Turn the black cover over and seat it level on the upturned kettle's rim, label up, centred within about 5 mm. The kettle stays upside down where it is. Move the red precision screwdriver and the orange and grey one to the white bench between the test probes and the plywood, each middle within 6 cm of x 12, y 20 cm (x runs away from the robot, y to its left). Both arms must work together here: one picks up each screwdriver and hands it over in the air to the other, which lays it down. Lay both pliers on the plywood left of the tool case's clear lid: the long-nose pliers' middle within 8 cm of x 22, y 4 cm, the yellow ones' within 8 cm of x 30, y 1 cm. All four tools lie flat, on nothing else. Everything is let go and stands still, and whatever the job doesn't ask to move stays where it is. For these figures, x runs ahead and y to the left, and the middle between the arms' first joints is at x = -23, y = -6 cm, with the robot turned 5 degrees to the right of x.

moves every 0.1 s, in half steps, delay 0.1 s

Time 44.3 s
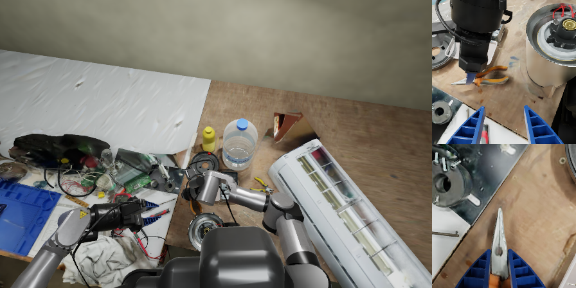C561 R466780336460589522586528542017e554711298 L446729302572565523530500405038e384672222

R498518499e501494503 L509492497500500500500
R499516497e501492506 L508494498
R504512505 L507494497
R504512505 L507494497
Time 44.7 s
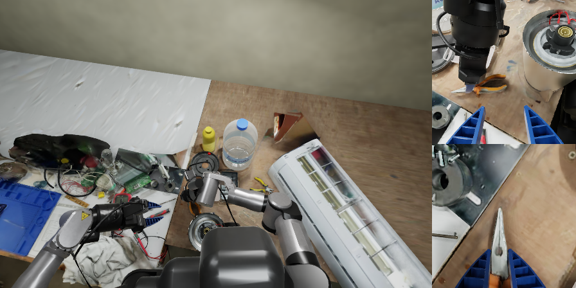C561 R465784336460589522586528542017e553710298 L448727301573565523530500405038e384672222

R502510501 L505494496500502500500
R498512499 L504494498
R498508499 L504496501
R499504497e501492506
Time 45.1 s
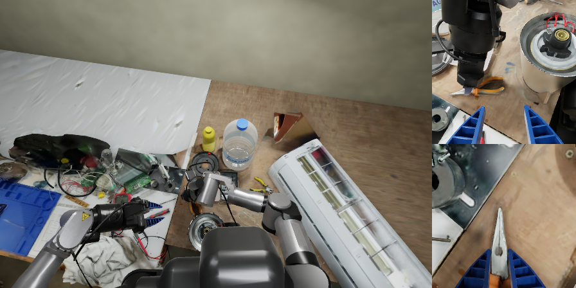C561 R465786337461589522586528542017e553711298 L449726301573565522529500404038e384672222

Re503490507
R502498504
R501498503
hold
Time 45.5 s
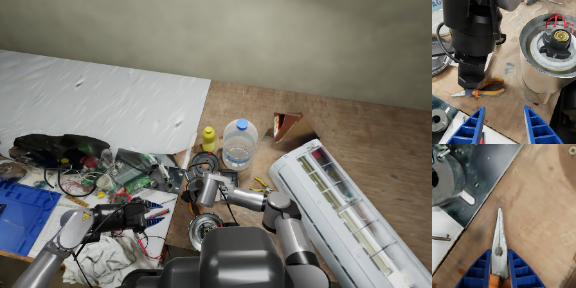C561 R465786336460589522586528542017e553710298 L449726301573565522529500404038e384672222

hold
hold
R502500501499500502514
R502500501500500500514
R502500501500500500511
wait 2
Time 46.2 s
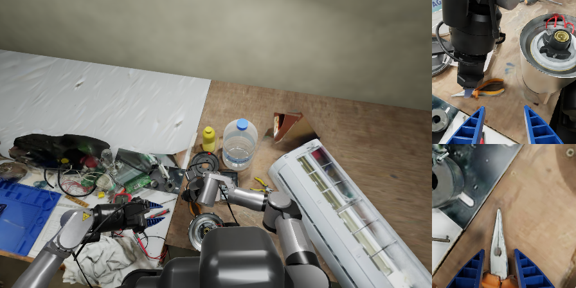C561 R465786337460589522586528542030e554709299 L449726301573565522529500404038e384672222

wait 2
R510462499503498499500
R521424502504494498500
R525436531511480498500
R528468552518470495500
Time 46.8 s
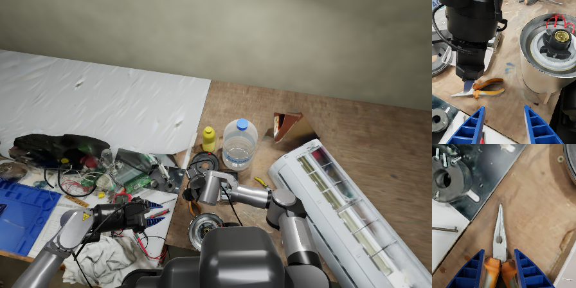C561 R468776338459589522582525551030e558705301 L449726301573565522529500404038e384672222

R534486561519472493500
R533486560519470493500
R532490557517474492500
R528490549514480493500
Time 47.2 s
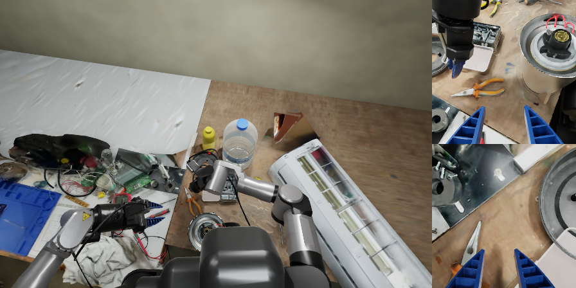C561 R474774348458588524571515569030e561701303 L449726301573565522529500404038e384672222

R521492538512484496500
R513496523506492499500
R512498518504492498500
R510496521507490497500
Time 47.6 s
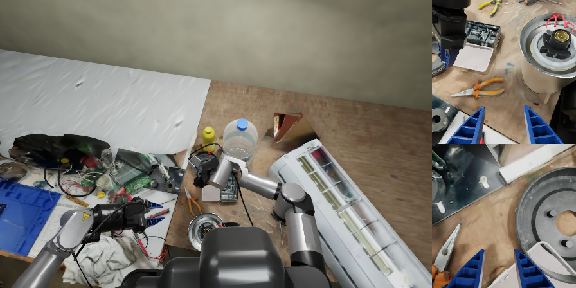C561 R477772354458587525562507578030e562699304 L449726301573565522529500404038e384672222

R512494522507492497500
R510494518504494498500
R508496517504494498500
R508496517506494499500
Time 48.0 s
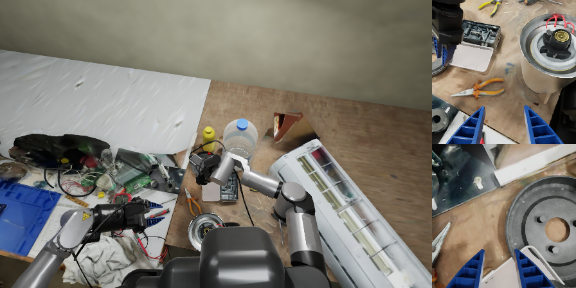C561 R479772357458587526557503582030e563698304 L449726301573565522529500404038e384672222

R507496514506494499500
R508496513
R504498508
R501498506
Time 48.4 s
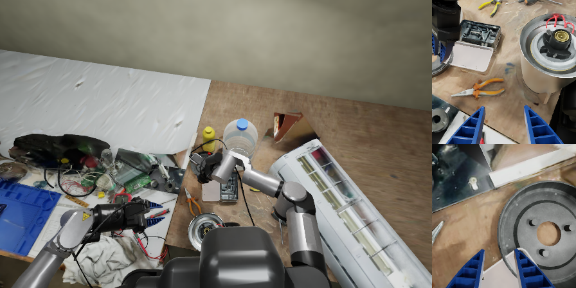C561 R480771359458587526554501584030e562698305 L449726301573565522529500404038e384672222

R501498503
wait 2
R491522511
R483542515
R482548510
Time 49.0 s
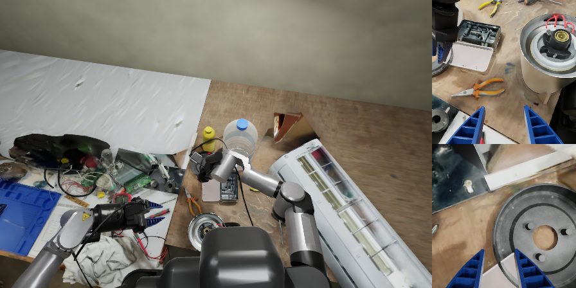C561 R479775362457586527554500584030e560699304 L449726301573565522529500404038e384672222

R485540505
R488532504
R489526502
R492522502
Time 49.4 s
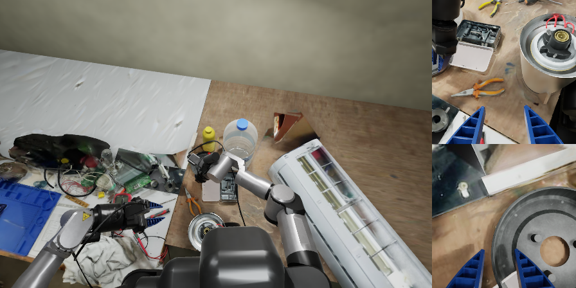C561 R476781363458586527555501584030e553701303 L449726301573565522529500404038e384672222

R492518502
R492516502
R492514502
R492512502
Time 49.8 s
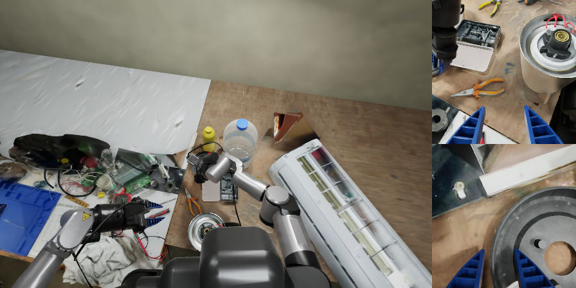C561 R475784364458587527555501584030e549702302 L449726301573565522529500404038e384672222

R493510503
R496506499
R497502498
hold
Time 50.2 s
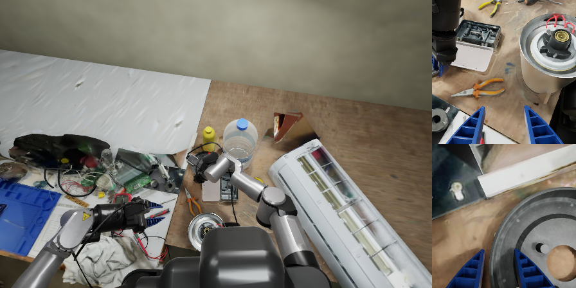C561 R474786364458587527555501584030e547703301 L449726301573565522529500404038e384672222

hold
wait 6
R500500500500498500470 L500500500500500500539
R500500500500498500470 L500500500500500500539
R502500501500502500485 L500500500500500500524
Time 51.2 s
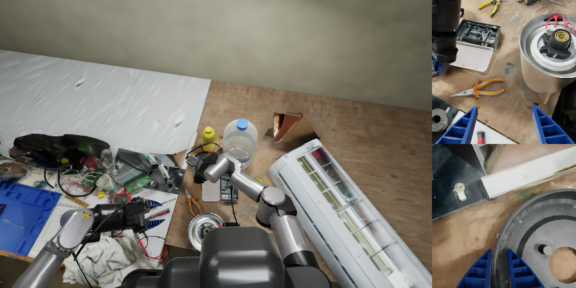C561 R474786364457587526554501584007e547703301 L449726301573565522529500404072e384672222

R502500501500502500494 L500500500500500500505
R502502501500498500494
R502502501500498500494
hold
